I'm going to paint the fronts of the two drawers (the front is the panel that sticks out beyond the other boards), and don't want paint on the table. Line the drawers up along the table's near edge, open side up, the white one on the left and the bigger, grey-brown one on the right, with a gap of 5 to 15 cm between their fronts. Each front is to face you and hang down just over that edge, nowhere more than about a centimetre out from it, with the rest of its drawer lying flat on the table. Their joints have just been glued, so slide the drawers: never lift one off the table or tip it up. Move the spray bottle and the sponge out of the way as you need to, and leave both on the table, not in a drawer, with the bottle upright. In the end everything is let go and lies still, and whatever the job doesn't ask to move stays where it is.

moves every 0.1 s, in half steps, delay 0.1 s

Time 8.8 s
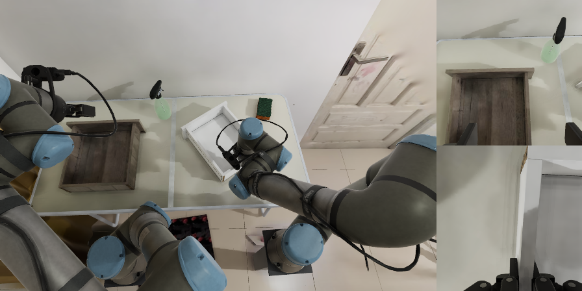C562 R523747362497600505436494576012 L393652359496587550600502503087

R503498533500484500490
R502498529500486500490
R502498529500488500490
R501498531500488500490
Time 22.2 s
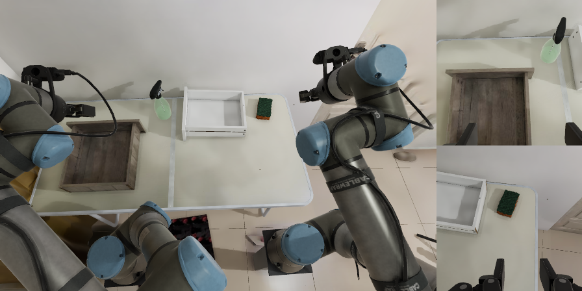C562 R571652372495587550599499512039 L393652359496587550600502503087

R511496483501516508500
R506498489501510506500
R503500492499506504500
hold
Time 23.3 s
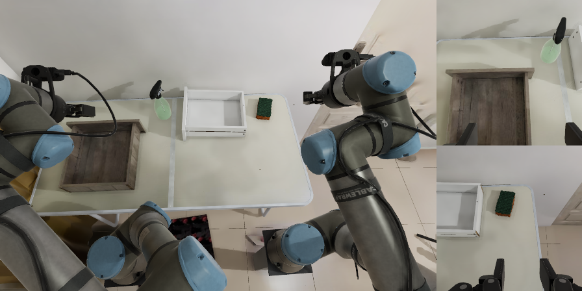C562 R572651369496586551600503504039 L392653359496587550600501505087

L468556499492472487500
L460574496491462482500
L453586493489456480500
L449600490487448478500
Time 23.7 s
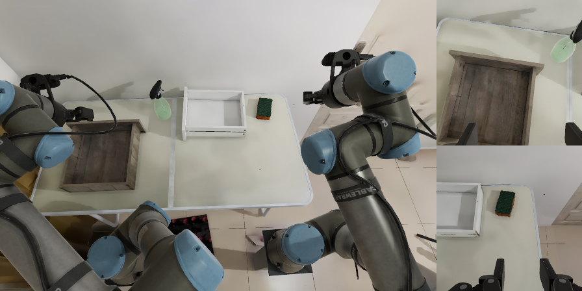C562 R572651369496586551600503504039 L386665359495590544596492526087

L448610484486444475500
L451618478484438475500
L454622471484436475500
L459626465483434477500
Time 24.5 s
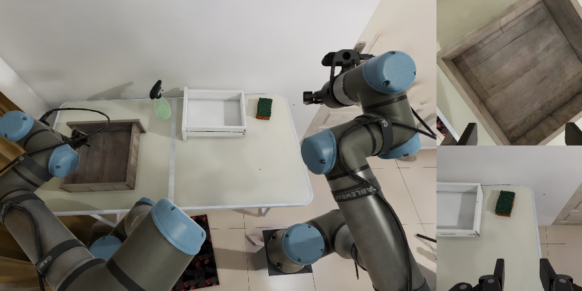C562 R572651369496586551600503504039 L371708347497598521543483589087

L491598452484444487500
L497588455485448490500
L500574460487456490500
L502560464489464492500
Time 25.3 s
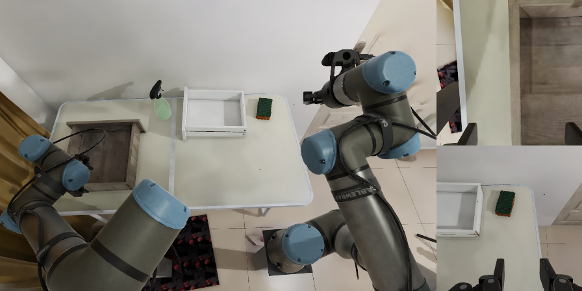C562 R572651369496586551600503504039 L370730335500600507497493600087

hold
hold
hold
L500512500500500500460
L500524502500500500460
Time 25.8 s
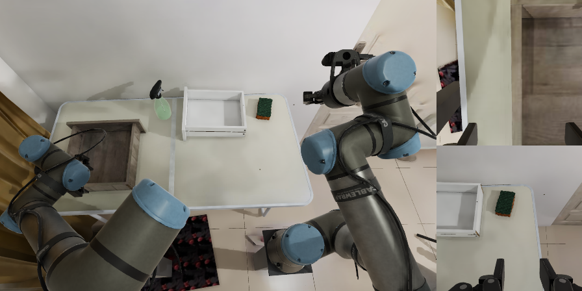C562 R572651369496586551600503504039 L370731335500600507497493600087

L502532502500500500460
L502530502500500500474
L500526500500500498488
L500524502
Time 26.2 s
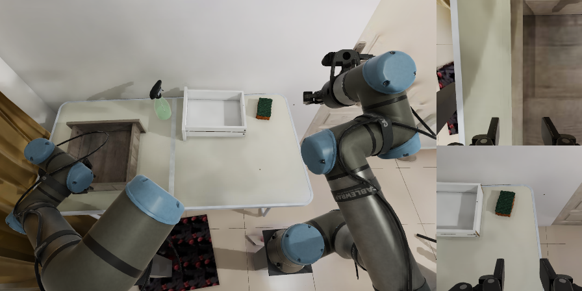C562 R572651369496586551600503504039 L370736335500600507497493600045

L500522502
L502522502
L500520500
L500518502
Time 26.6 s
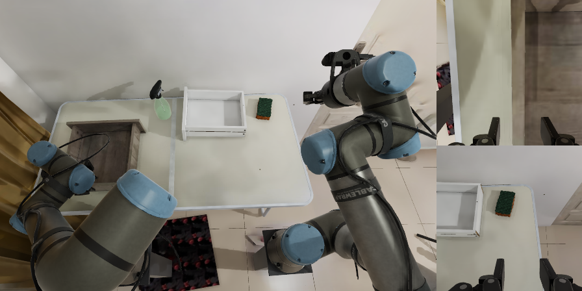C562 R572651369496586551600503504039 L370740336500600507497493600045

L500514502
L502514502
L502512500
L502512500
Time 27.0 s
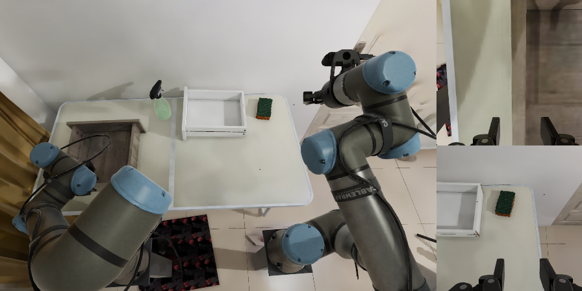C562 R572651369496586551600503504039 L370743336500600507497493600045

L500510500
L500510500
L500508502
L500508502
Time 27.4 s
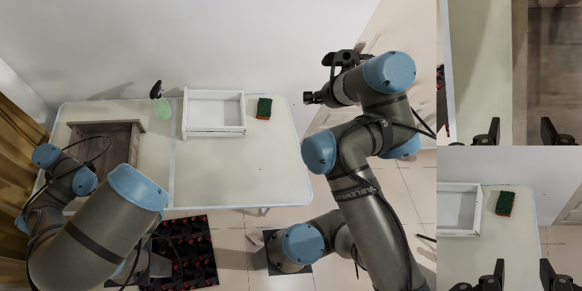C562 R572651369496586551600503504039 L370744336500600507497493600045

L500508500
L502508500
L502506500
L500506502
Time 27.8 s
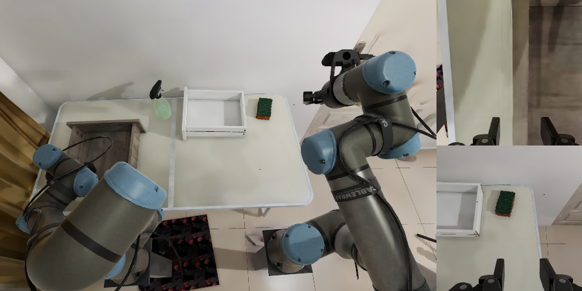C562 R572651369496586551600503504039 L370745336500600507497493600045

L500506500
L500506500
L502506500
L500506500
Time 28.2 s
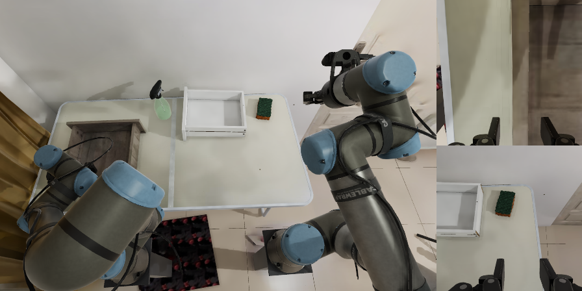C562 R572651369496586551600503504039 L370746336500600507497493600045

L500506500
L500506500
L500506500
L502504500
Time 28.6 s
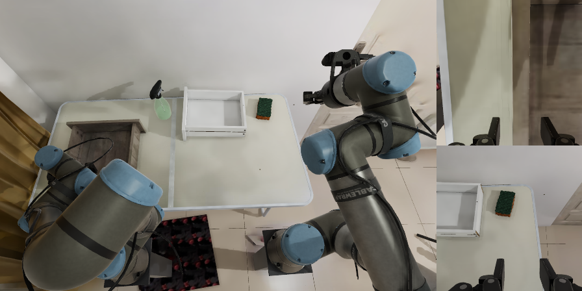C562 R572651369496586551600503504039 L370747336500600507497493600045

hold
hold
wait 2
L500500500500500500460
L500500500500500500460
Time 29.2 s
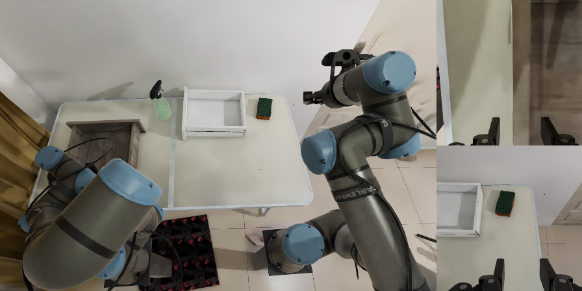C562 R572651369496586551600503504039 L370747336500600507497493600044

L500500500500500500460
L500500500500500500470
L500500502500500500485
L500500500500500500486
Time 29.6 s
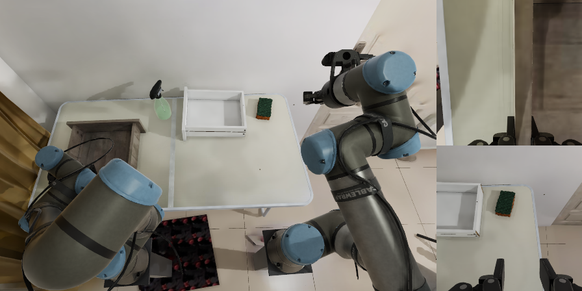C562 R572651369496586551600503504039 L370747336500600507497493600014

L500500500500500500486
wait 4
L500496500
L500492500
L498492500498504500490
L495494503498506502490
L493496503500510502490
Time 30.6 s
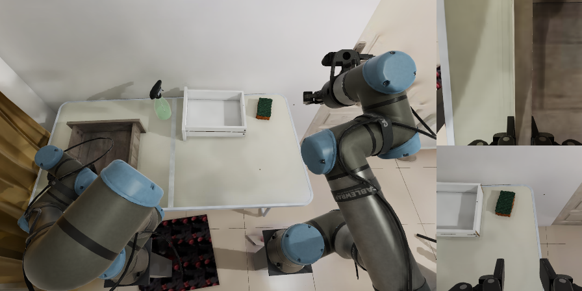C562 R572651369496586551600503504039 L370747336501600506498494600014

L495498503500510502490
L493498503502514500490
L493498503500518500490
L485498506500528500490
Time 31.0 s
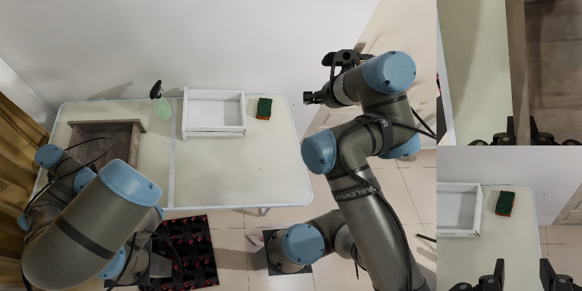C562 R572651369496586551600503504039 L370747336501600506507494600014

L482496511500534500490
L480498513500538502490
L480498513502536500490
L477498515502536502490
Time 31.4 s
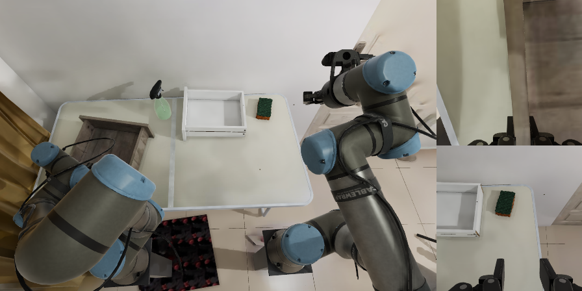C562 R572651369496586551600503504039 L367747338502600505528494596014

L477498515500536500490
L481498519500538502490
L481498519500538500490
L482498522500538500490
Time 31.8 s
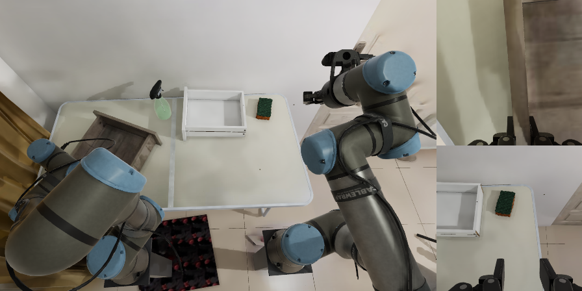C562 R572651369496586551600503504039 L364747341503600505550494586014

L482498522500538500490
L484498524500538500490
L484498524502538500490
L485498528502538502490
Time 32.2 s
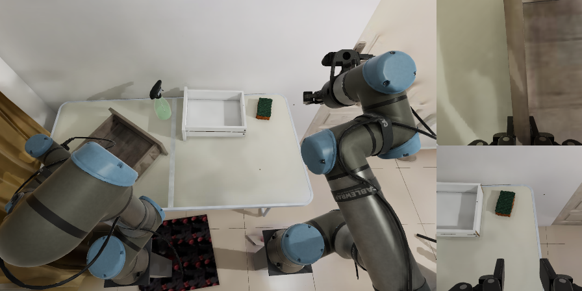C562 R572651369496586551600503504039 L361747345505600504569494572014

L487498528502538502490
L487498530500538502490
L487498528500536500490
L491498531500538500490
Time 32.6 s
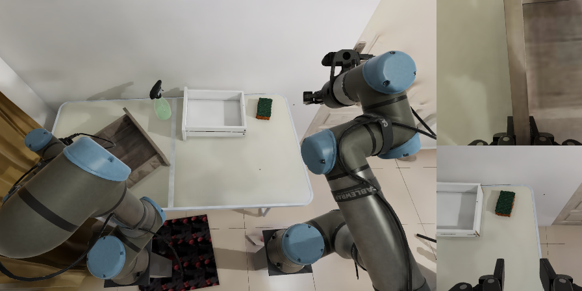C562 R572651369496586551600503504039 L359747350505600503584494553014

L493498531500538500490
L495498534500538500490
L495498534500536500490
L496498524500524500490
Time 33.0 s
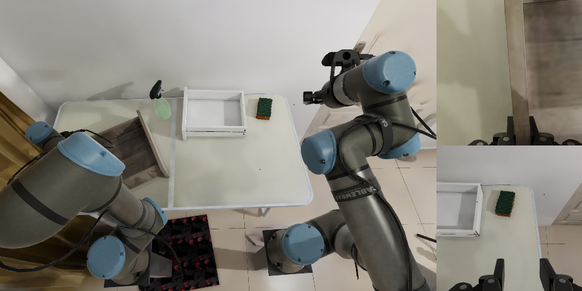C562 R572651369496586551600503504039 L358746356506600502594494532014

L498498524500522502490
L500498526500524502490
L500498526500524500490
L500498524500524500490
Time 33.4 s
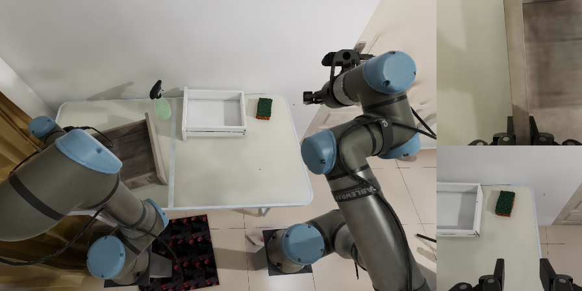C562 R572651369496586551600503504039 L358746360506600501598494518014

L502498527500524500490
L504498529502526500490
L504498529500524500490
L508500530500524500490
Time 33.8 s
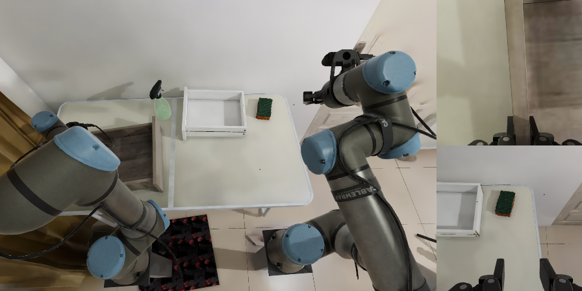C562 R572651369496586551600503504039 L359746364506600501600494503014

L507498533500524502490
L509500530500524502490
L507498531502524502490
L509498532500526500490
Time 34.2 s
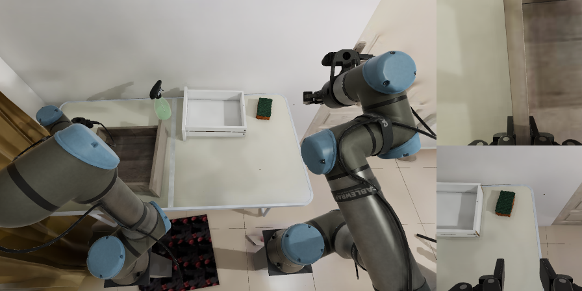C562 R572651369496586551600503504039 L361746370506600500599494488014

L505498521500516500490
L507498521500516500490
L509500522500518500490
L513498530500526500490
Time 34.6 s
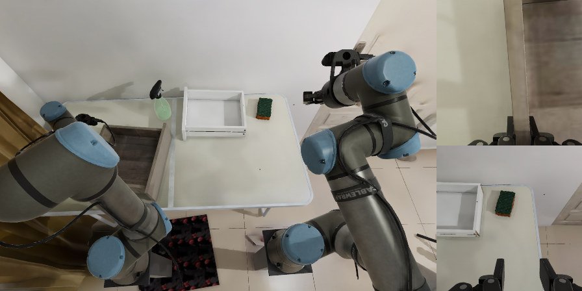C562 R572651369496586551600503504039 L363746374506600499597494476014

L509498522500516500490
L511498520500516500490
L513498522500518500490
L516498529502524502490
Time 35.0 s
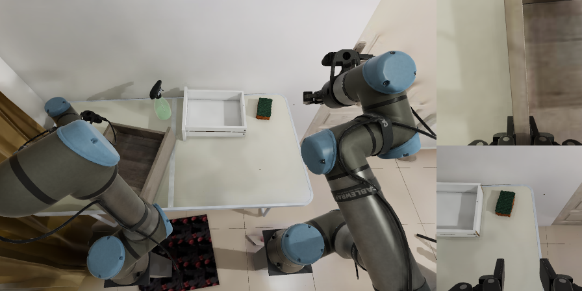C562 R572651369496586551600503504039 L365746378506600498593494465014

L511498522502516502490
L511498522500516502490
L515498523500518500490
L520500525500524500490
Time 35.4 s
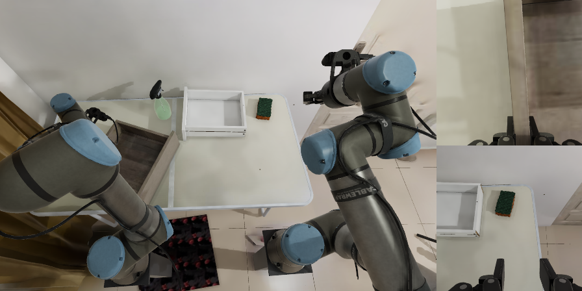C562 R572651369496586551600503504039 L368746382505600498589495454014

L515500521500518500490
L515498523500518500490
L517498521500518500490
L523498524500522500490
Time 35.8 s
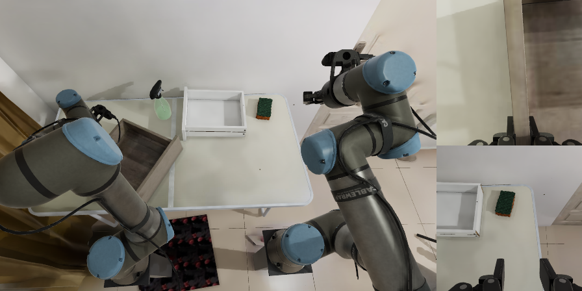C562 R572651369496586551600503504039 L371746386505600497582494444014

L517498519500518500490
L517498519500518502490
L520500517500518502490
L525498522502522500490
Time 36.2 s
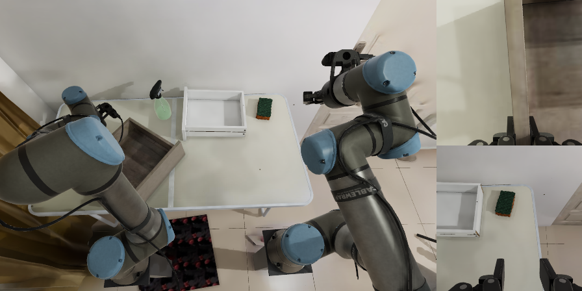C562 R572651369496586551600503504039 L375746389504600496575494434014

L518498517502518500490
L520498517502518500490
L522498518500518502490
L527498520500522502490
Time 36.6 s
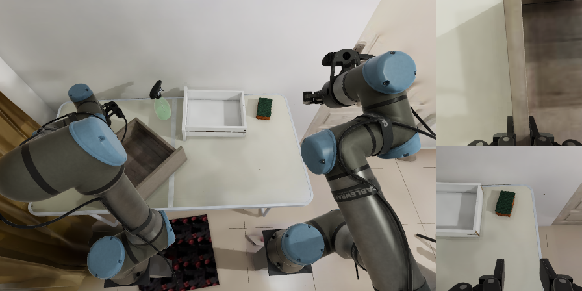C562 R572651369496586551600503504039 L380746392504600497567495426014

L520498515500518500490
L520498511500518500490
L522498512500520500490
L530498513500524500490
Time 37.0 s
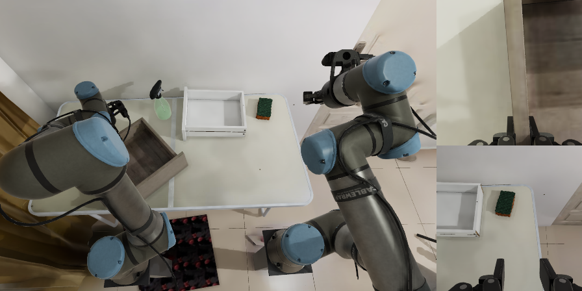C562 R572651369496586551600503504039 L384746394503600496557494418014

L521498509502518500490
L521498507502516500490
L525498506502518500490
L531498507500522500490
